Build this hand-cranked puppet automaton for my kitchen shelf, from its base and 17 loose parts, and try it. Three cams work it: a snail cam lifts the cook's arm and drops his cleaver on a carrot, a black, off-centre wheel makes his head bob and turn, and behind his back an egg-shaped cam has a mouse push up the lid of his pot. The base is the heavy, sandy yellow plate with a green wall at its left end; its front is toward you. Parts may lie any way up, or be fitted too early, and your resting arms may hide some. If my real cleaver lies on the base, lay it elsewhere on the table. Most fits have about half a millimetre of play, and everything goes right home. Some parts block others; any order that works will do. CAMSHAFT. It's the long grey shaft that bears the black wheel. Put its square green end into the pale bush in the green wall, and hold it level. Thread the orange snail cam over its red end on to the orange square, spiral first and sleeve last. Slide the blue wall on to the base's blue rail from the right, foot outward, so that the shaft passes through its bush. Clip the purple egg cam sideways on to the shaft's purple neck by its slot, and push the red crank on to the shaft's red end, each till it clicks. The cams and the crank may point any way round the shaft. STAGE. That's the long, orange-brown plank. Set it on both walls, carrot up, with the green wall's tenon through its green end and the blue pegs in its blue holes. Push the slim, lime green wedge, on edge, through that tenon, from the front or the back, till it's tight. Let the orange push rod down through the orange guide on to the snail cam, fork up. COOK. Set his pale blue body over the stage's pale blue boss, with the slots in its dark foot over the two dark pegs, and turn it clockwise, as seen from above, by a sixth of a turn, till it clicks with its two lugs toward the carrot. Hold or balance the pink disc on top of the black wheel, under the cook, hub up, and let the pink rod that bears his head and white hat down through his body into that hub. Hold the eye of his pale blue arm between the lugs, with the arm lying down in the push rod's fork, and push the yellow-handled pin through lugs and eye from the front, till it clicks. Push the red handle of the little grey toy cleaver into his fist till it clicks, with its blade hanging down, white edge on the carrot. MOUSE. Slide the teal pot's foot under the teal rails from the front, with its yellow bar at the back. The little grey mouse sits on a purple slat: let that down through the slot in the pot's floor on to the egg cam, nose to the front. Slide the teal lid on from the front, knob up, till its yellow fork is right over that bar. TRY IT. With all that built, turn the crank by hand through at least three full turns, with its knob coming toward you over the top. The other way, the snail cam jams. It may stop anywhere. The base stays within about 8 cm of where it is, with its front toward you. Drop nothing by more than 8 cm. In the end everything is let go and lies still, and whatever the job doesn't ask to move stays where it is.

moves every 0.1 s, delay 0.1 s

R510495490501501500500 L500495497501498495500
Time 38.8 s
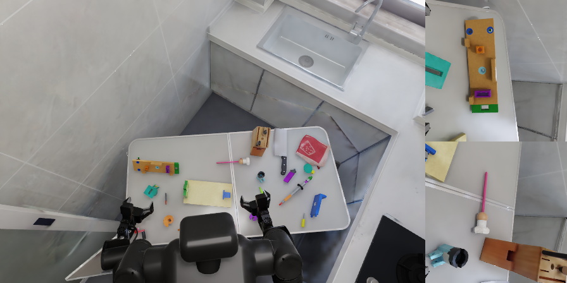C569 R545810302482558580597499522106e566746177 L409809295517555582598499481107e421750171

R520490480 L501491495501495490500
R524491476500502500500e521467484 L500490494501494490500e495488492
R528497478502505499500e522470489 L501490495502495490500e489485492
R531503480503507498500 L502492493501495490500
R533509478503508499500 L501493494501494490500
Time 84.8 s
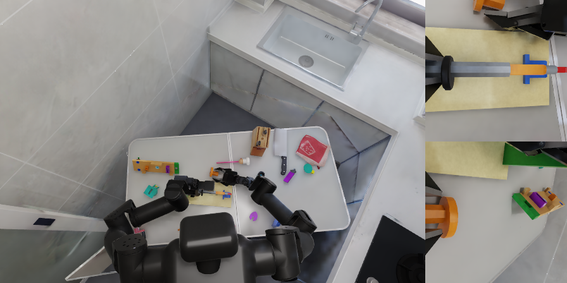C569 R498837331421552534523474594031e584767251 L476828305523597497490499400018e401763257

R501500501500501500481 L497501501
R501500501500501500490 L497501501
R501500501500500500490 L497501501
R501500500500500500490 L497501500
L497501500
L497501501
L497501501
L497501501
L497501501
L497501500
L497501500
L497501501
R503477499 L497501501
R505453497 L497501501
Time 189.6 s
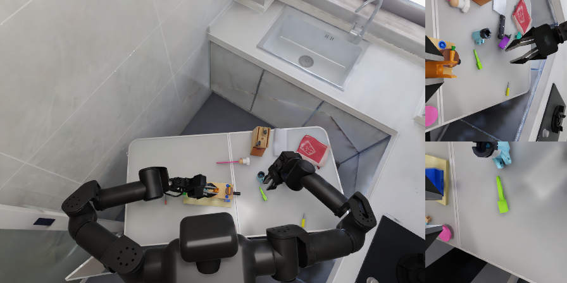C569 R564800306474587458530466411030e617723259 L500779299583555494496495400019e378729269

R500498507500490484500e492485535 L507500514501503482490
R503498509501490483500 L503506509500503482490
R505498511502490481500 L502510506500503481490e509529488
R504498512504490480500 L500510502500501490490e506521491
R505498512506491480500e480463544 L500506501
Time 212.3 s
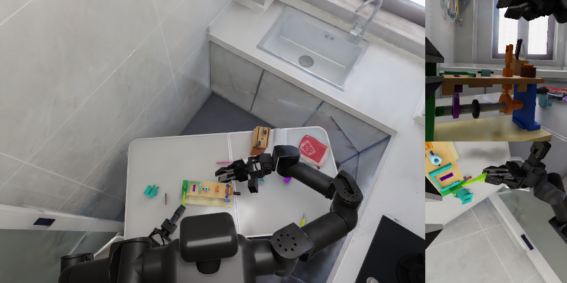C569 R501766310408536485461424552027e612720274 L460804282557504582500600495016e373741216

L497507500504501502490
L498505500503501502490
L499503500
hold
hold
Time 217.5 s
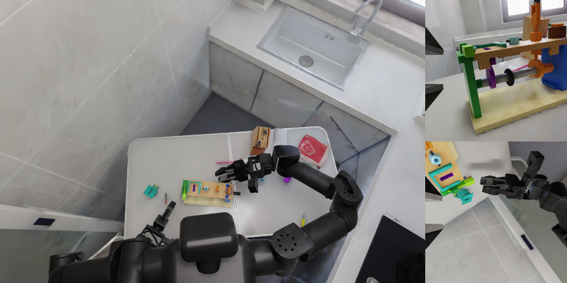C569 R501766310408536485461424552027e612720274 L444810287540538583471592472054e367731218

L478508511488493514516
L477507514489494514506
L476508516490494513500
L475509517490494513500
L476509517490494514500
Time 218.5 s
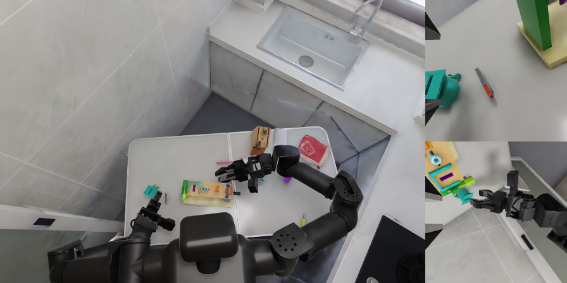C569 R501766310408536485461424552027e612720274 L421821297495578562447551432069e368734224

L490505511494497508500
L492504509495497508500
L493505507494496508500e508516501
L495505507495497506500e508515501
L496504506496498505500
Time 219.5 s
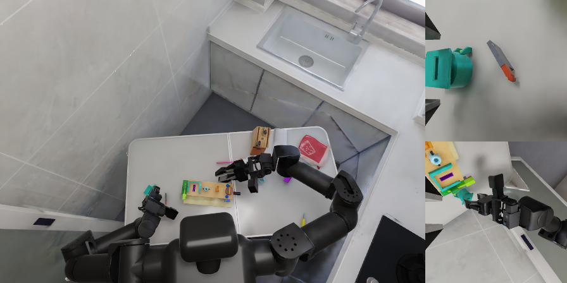C569 R501766310408536485461424552027e612720274 L414826302467585541447519417069e374745229

L501501502
hold
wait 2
L498509504
L496515507
L495515507
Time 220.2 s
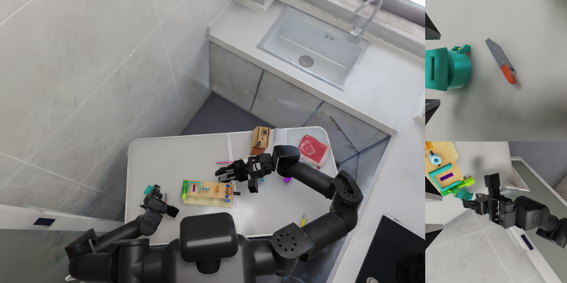C569 R501766310408536485461424552027e612720274 L413830304466585540447518417069e376748230

L497508504
L497507503
L498507504
L498507505499500500500
L498506505
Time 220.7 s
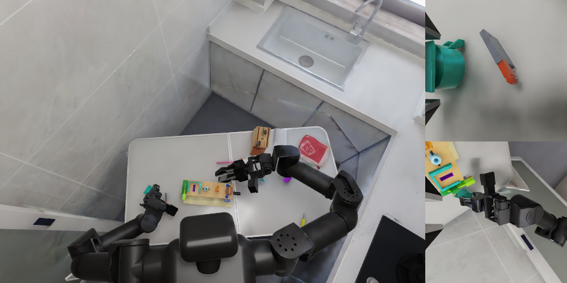C569 R501766310408536485461424552027e612720274 L411834305466586539447517417069e377749231

L498505505
L498505503
L499505503
L499504503
L500502502500500500473
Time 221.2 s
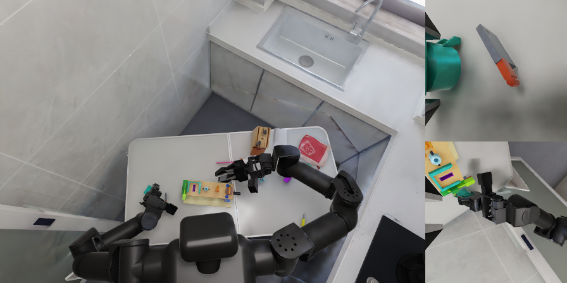C569 R501766310408536485461424552027e612720274 L410837307466586539447517417069e378750231

L500500502501500500473
L500500501501500500480
L500500501500500500489
L501500500500500500489
L501500500500500500489
hold
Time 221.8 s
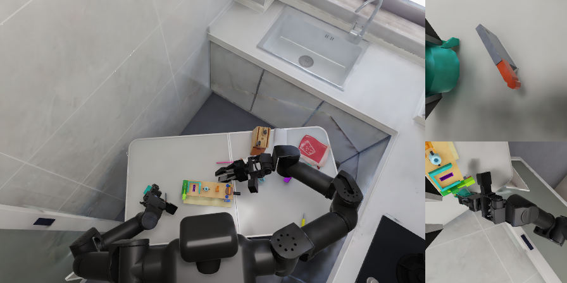C569 R501766310408536485461424552027e612720274 L410837307466585539447518417054e377749232

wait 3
L504488499496498494490
L508475498492495488490
L511466501491495486490
L515466501491495485490
L518466500491495486490
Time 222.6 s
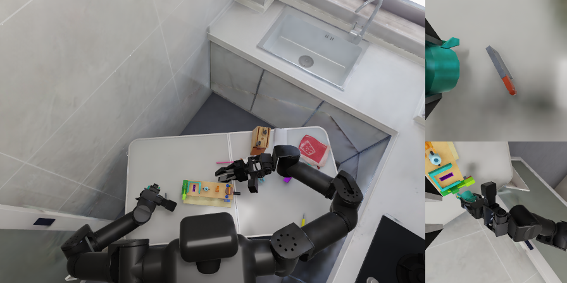C569 R501766310408536485461424552027e612720274 L415827305482595524457514411054e374744233

L520466500491495486490
L515476501495497490490
L516477501496497492490
L522475496492496490490
L521475499494496490490
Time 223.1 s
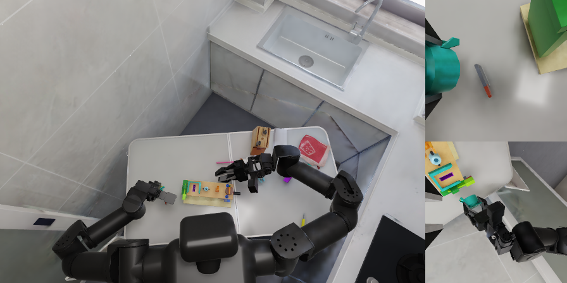C569 R501766310408536485461424552027e612720274 L425815302500600508467508406054e371740235

L521476500495496490490
L525476496493496489490
L524476498494497490490
L525477497494496490490
L528477496493496489490e509513504
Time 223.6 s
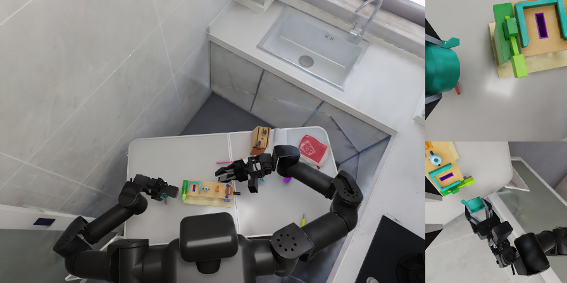C569 R501766310408536485461424552027e612720274 L436804300518598497475501403054e373743238

L527479496494496489490
L528480496494496489490
L530480494493496489490
L528481495494496490490
L529483495493496489490
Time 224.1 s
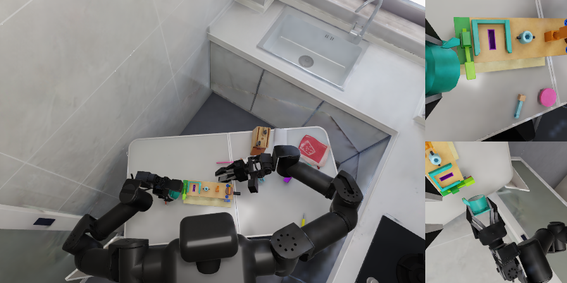C569 R501766310408536485461424552027e612720274 L451794297537592487481493402054e378749240

L532483494492496488490e509508511
L527485496494496490490e506503510
L526487496494496490490
L532487493491496487490
L525490495493497490490
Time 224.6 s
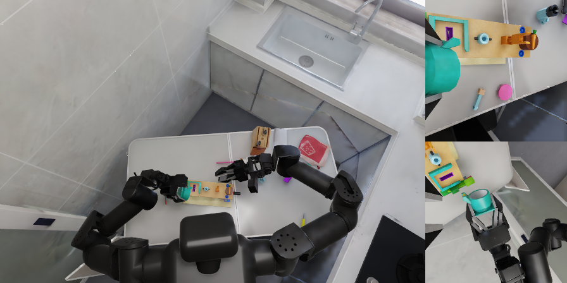C569 R501766310408536485461424552027e612720274 L466787294556580478486483403054e384755243

L524492495493496490490
L530492493490494486490e517516496
L533493493488494484490e520519492
L529496494489494485490
R507503487501501504500 L526498495489493485490
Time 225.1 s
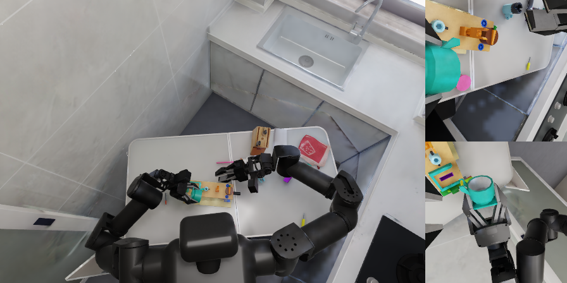C569 R501766310408536485461424552027e612720273 L481783291575560472488470405054e393763241

R514507475502502509500 L522500494489494485490
R514508479500502506500 L513501497493496490490
R505515479500503504500 L509501498493496492490
R498519477501504504500 L508500499493496491490
R498522474500504503500 L508501499493496491490
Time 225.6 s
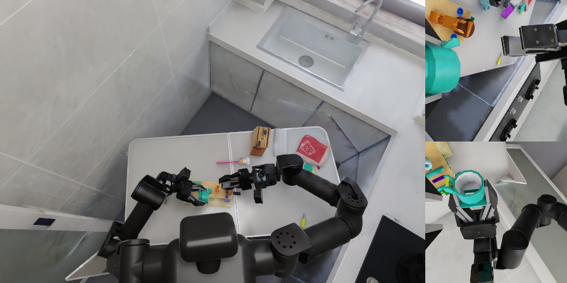C569 R505770300404526490473418551027e615720267 L489783289587539471488459410054e402770234

R499514482500502502500 L505502500496497494490
R495511487500503501540 L503501500496498495490
R492510492501504501540 L502500500496498494490
R491510490500503501530 L501500500497498495490
R493508493500503500511 L501500499497498496490
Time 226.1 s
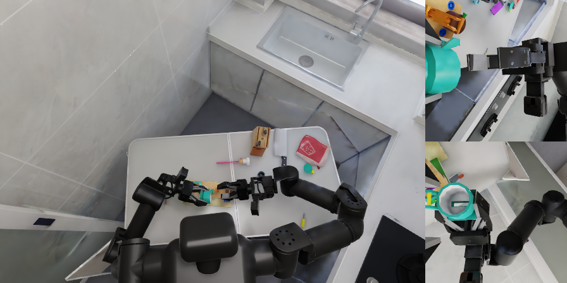C569 R502776295403524496478417551066e616722264 L490783289592528472488454412054e406772230

R493506493500502501500 L501499500497499496490
R495505494501502501500 L501500500498499497490
R495505495 L500500500499499498490
R495504495500502500500 L500500499498499498490
R495504495 L501500500498499498490
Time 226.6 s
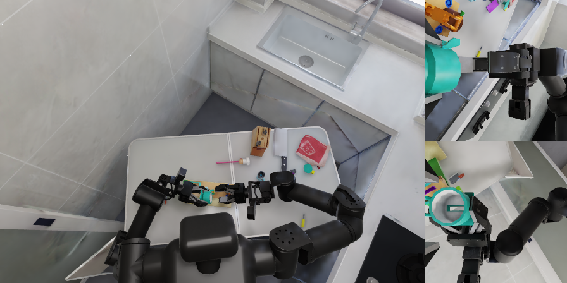C569 R499779293403523500480416551068e616723263 L491783289594523473487451414054e408773228

R496504494500501501500 L501500500499499498490
R498503497
R499502498
hold
hold
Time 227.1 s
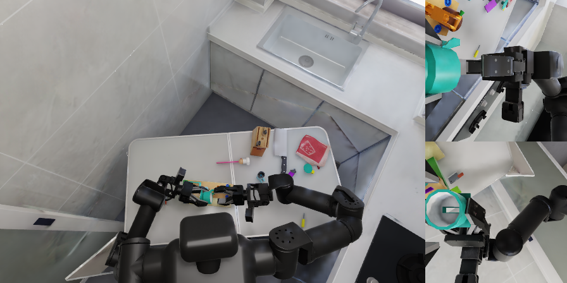C569 R498779291402522501481416551068e615725263 L491783289594521473487451414054e408773227

R492503499
R484505499
R482505497500500501500
R490503497
R492502498
R492502499
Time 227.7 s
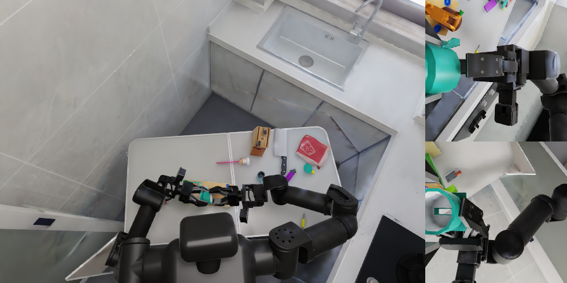C569 R492781291402522502482416551068e613728266 L491783289594521473487451414054e408773227

R491502498
R493503498
R494503499
R494503499
R494503499
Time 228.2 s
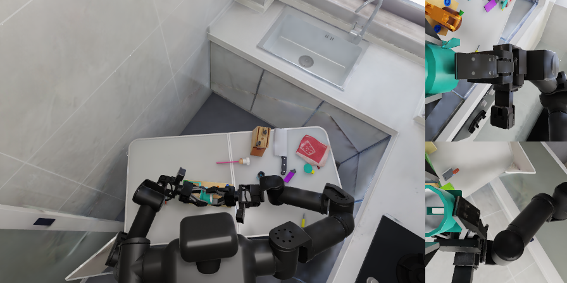C569 R488782291402521502483416551068e612730267 L491783289594521473487451414054e408773227

R495502499
R497502499499500500473
R499501499499500500473
R500501500500500500481
R500500500500500500488
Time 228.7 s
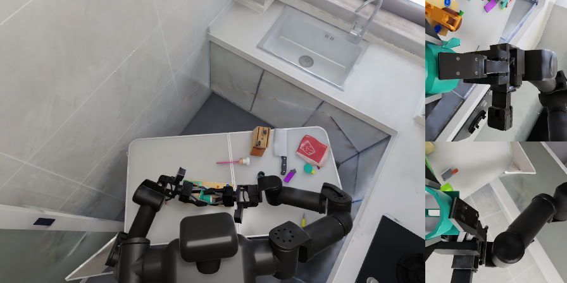C569 R487783291402521501482416551054e611731268 L491783289594521474487451414054e408773227

R500500500500500500488
R500500500500500500488
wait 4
L500500500500500500514
L500500500500500500514
L500500500500500500512
hold
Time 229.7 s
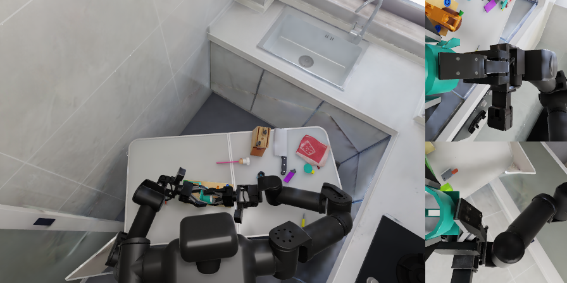C569 R487783291402521501482416551054e611731268 L491783289594521474487451414066e408773227

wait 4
L499500500
L494499502
L489497503
L477495508
L468494510
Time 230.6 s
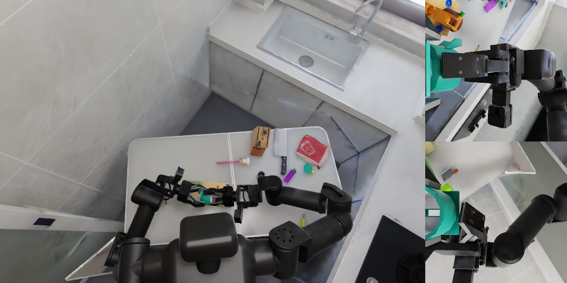C569 R487783291402521501482416551054e611731268 L487782290594520473486450414066e406772226

L469495511
R499500500501498493490 L474497509503493501500
R497499499503496485490 L475497508506487501500e489493473
R495498500505495483490 L475500503507483501500e493492460
R493499501505495483490 L476504501507482501500
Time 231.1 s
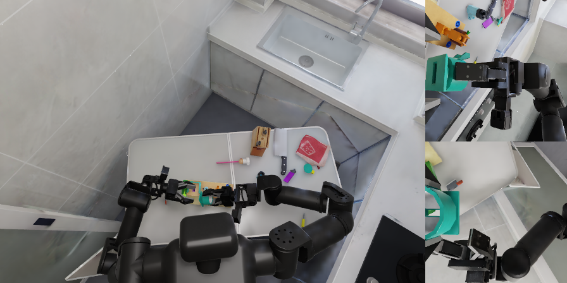C569 R486784290408538498465419547054e610729270 L473780294597523489500457410066e403769218

R491503501504495483490 L477506497507482501460
R488503499504495484490 L477507497507482501460
R487506499505495483490 L476509495507482501460
R486508499505494483490 L476510495507482501462
R485510498504494483490 L475512493507482501474
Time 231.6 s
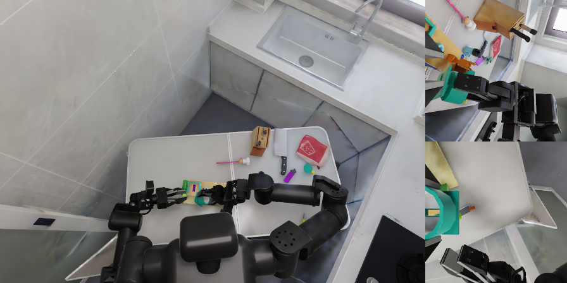C569 R481789290426566494437432537054e604731278 L462784293594523524530470409012e408764196

R485512498504494483490e471516524 L475512493507482502488
R485511498504494483490e467516524 L475514492506482502500e516481464
R484511499504495483490 L475514492507482501500e511479468
R485512500504495483490 L476515491506483501500
R486513500504494483490 L477515491506483501500
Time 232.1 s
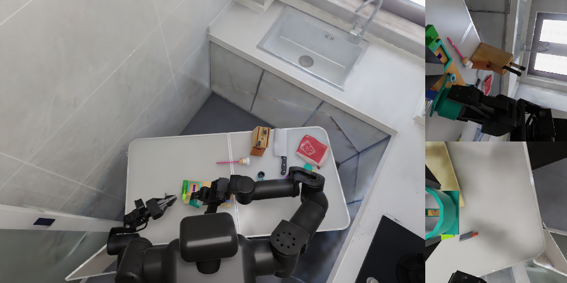C569 R475796288451587493415454526054e588737290 L450789290581520555558483420000e418757179

R489512502504494483490 L478513493507482501500e513485481
R491510503504495484490 L481512493506483501500e504485485
R494506503503497489490 L490509492503491500500
R495505503503497490490 L492507495503491500500
R497506504503497489490 L491505498504490501500e499493494
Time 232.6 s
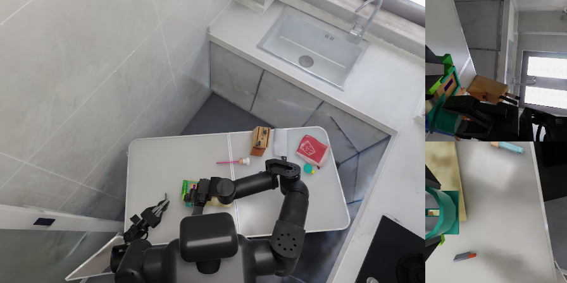C569 R471801289475597496404476517054e570737299 L442793288565514575576492436000e424752172

R496505504503497490490 L492506497503490500500e492491495
R498503504502499493490 L496505495502495500500
R499503505502498492490 L497505496503493500500
R500504506502497490490 L494503498504490501500e499497498
R500503506503497489490e476498505 L495504498504489501500e495496498
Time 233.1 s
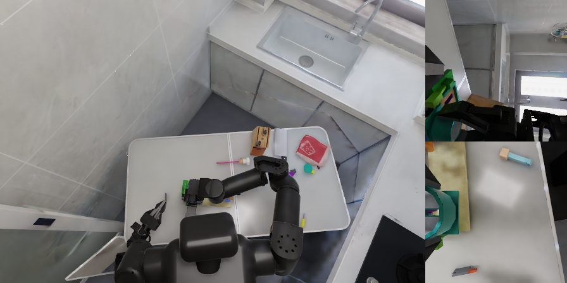C569 R470803290491600499401492512054e560736302 L438795288550508586587497450000e426750170

R500502504502498492490 L499504497503495501500
R499501501501499497490 L499503498504491500500
L496501500507485501500e512503500
L499502499504490500500e503501501
L503502499
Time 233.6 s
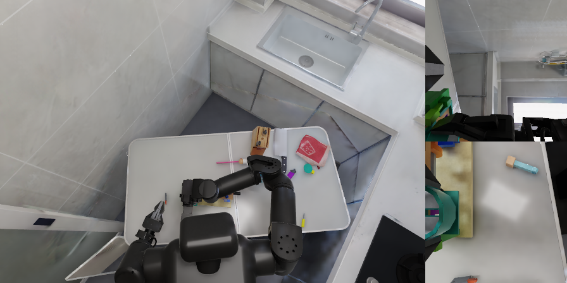C569 R470804291498600500400498510054e555735303 L436796287534502594594502466000e428750170

hold
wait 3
R501501501500501501508
R501502502
R502502505
R501502507
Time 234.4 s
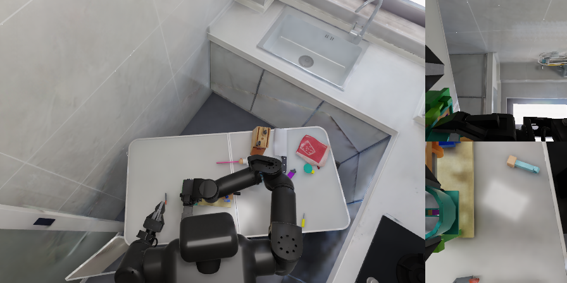C569 R470804292498600501401498510054e556735303 L437796287534502594594502466000e427750170

R501501508
R500499507
R501499506
R501500506
R501500508
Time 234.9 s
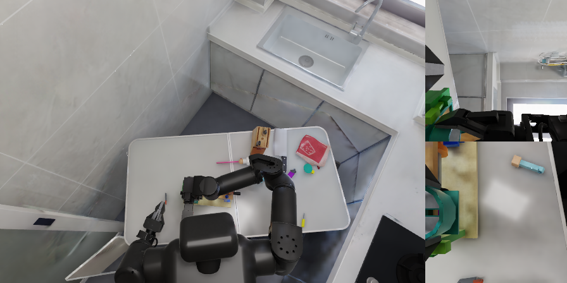C569 R471804295498600501401498510054e556734304 L437796287534502594594502466000e427750170

R500500509
R501500509
R501500510
R501500511
R501500509
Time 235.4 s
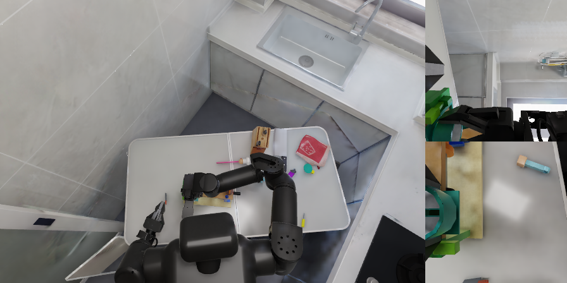C569 R471805298498600500401498510054e557734304 L437796287534502594594502466000e427750170

R500500507
R500500504
hold
hold
R500500501499501501514
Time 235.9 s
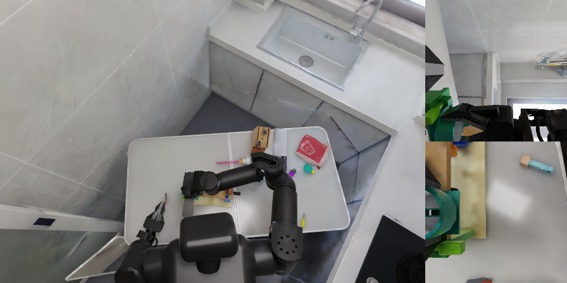C569 R471805299498600501401498510054e557733304 L437796287534502594594502466000e427750170

R500500501499501501508
R500500501500500500505
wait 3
R500499499
hold
R500493499 Le480497502
R500488500 Le473496503
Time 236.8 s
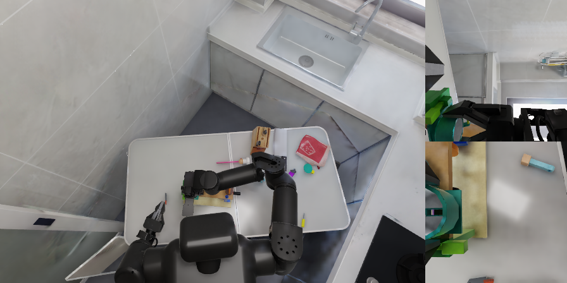C569 R472804299498600500401498510063e558732304 L436796287534502594594502466000e426749170

R500476501 L501501498
R501468502 L500501498
R507464504 Le480497504
R513465506 Le475496505
R516465507
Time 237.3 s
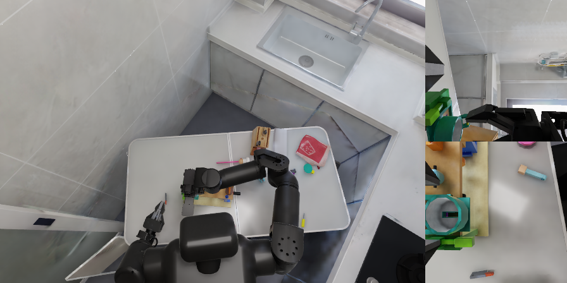C569 R474790299498600500401498510063e561727306 L437796287535502594594502465000e419748171

R510478505
R517485506e519480502
R529487506e529477499 Le486498504
R535484511 Le486498504
R523490507
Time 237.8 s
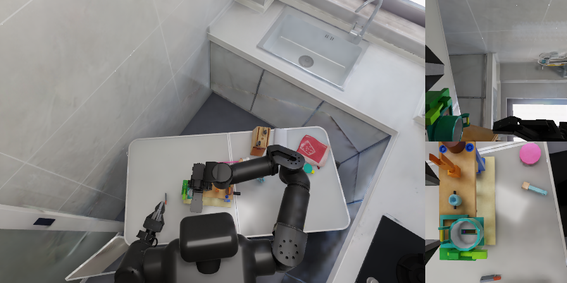C569 R485781302498600500401498510063e571719306 L437796287535502594594502465000e416748171

R523495507 L511503499
R530497508501502499500 L522505499
R537497510502503499500e532485487 L529506499
R525497506e521486492 L519504500e499504504
R526500507503504496500 L519504499e496504505
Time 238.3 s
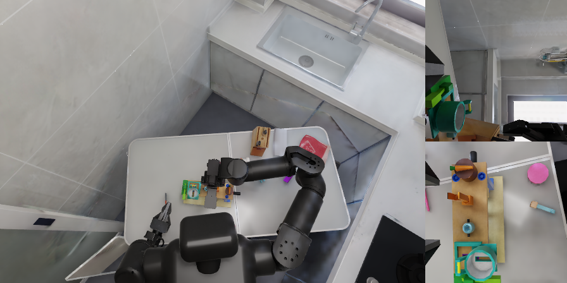C569 R498779306499600502401498513063e584715301 L446798286534502594594501466000e419749171

R531503508505507493500 L525505499
R537504509507508492500 L530506498
R524502505504505495500 L518504499
R524504504504505495460 L517504500e494505506
R531506507505506494460e513490492 L522505500e493507508
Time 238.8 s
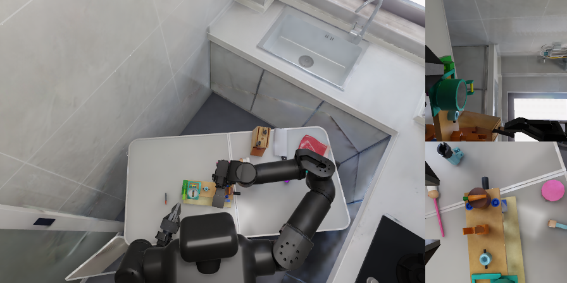C569 R512781310509599511403507523052e591712298 L456800286533502594594502467000e422752173

R537508507505506492469e515488491 L530506499
R525505507504504494488 L520504499
R525506506504504494500 L517504503
R531509508505505493500 L520505506e496510511
R537511507505506492500 L525505508e495513514
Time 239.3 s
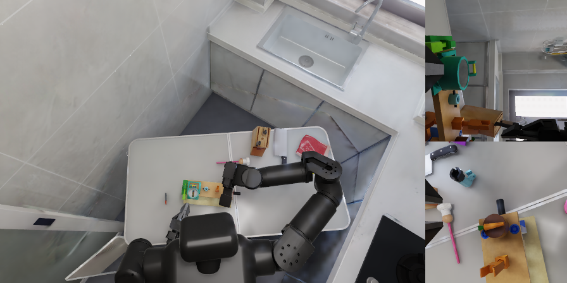C569 R527785314522596518406516532021e596709294 L468803287533502594594501467000e423755175

R525507504503504495500e507492495 L519503505
R524508504503504495500e505491497 L508501502
R530510508504504492500 Le487502506
R536513507504505491500 Le484502507
R525509505503504494500
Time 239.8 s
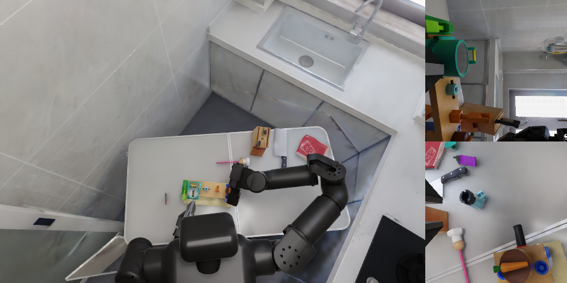C569 R541790318535591523411524539021e600707291 L472804288534502594594502466000e422758178

R525510505503503494500
R530513507504503492500e501497499
R536516506503505490500e501497500
R523510505502503493500 Le489501506
R523511505502503493500 Le489501506
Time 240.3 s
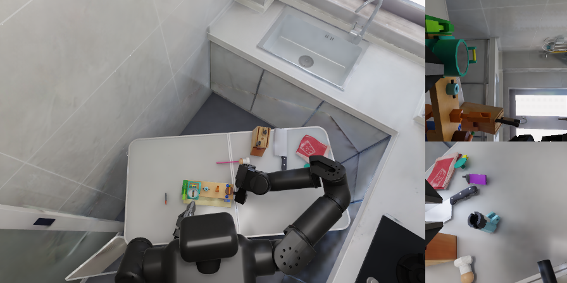C569 R554796321547585525417533545021e601708290 L472804288534502594594502466000e419758179

R528514507503502492500
R534518506503503490500
R524512504502503493500e495498506
R523513504502502492500e491498509
R527514508503501490500
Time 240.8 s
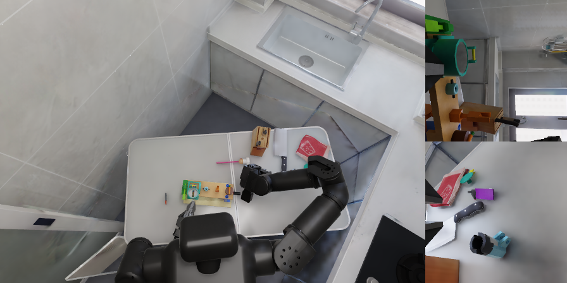C569 R567802324559576528424541550021e600709291 L472804288534502594594502465000e417758180

R533519507502502489500
R522513503501502492500
R522514504502502492500 Le494501504
R526517506502501490500e486507511 Le494501504
R532521505501502488500e483509512
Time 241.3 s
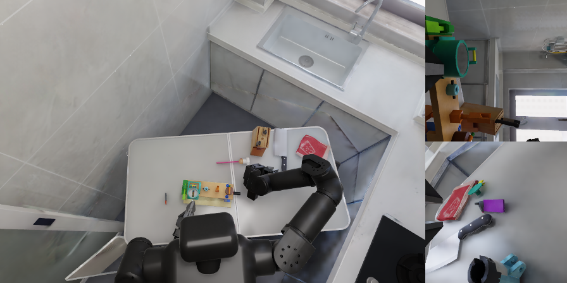C569 R580810328571564528433551554021e596712294 L472804288534502594594502466000e416758181

R520513504501501492500
R520515504501500497500
R525519506
R530521505
R522515503500501498500e498505500
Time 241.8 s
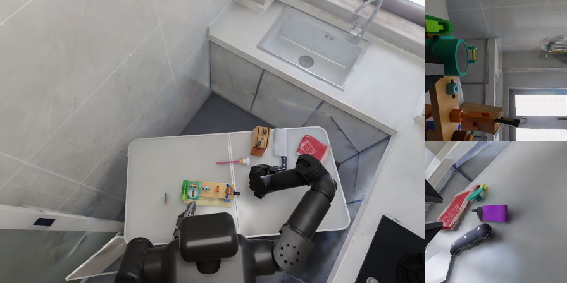C569 R591819331575559530436554555021e593716296 L472804288534502594594502465000e416758181

R518513502e497505501
R515512504
R516511503
R513510502
R511508501
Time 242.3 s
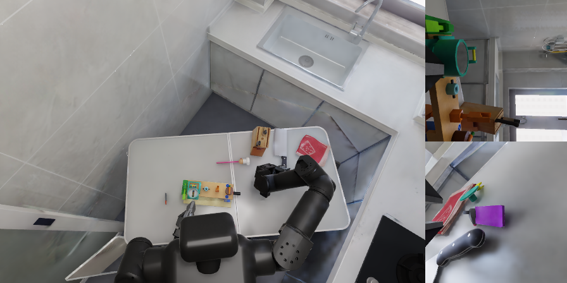C569 R599824333576558530437555555021e592719295 L472804288534502594594502466000e416758181

R508506500
R507505501
R507505501
R506504501
R506504501
